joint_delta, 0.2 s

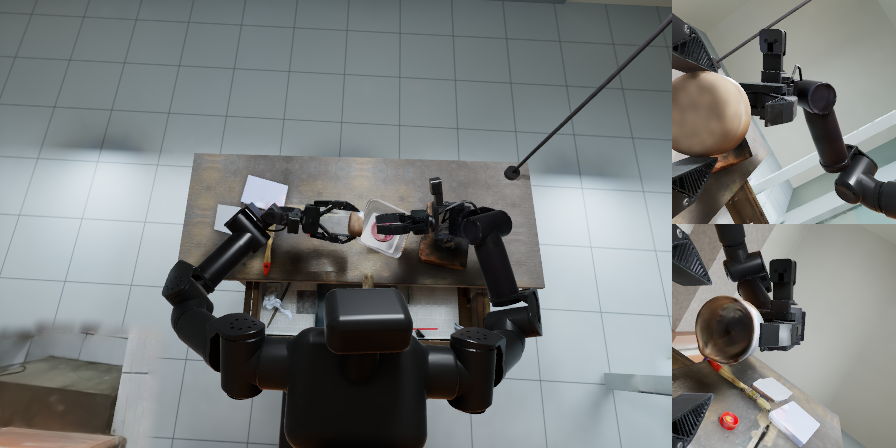R joints -26 -38 20 -95 -63 65 59, 394 -52 189, -9 99 -11, 58 -4 -82, 92. L joints -34 46 -54 -89 27 -35 -49, 392 -3 195, -3 -99 -10, -87 7 -50, 74. Camera 16 49 1312, 32 1 -95, 5 -100 1

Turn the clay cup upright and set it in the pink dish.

R535514465496461507469501 L515481502526502466508482
